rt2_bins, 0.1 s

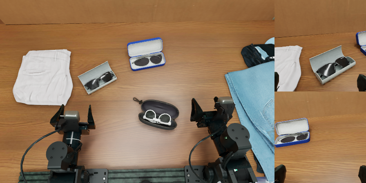R 256 -220 167, 95 12 -27, 8 -99 -14, 83. L 243 246 166, 99 -1 -13, -2 -99 -10, 88. Camera 60 34 801, 35 -1 -94, -3 -100 0

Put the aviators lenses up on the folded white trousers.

0 142 139 123 104 151 143 47 128 128 128 128 128 128 0
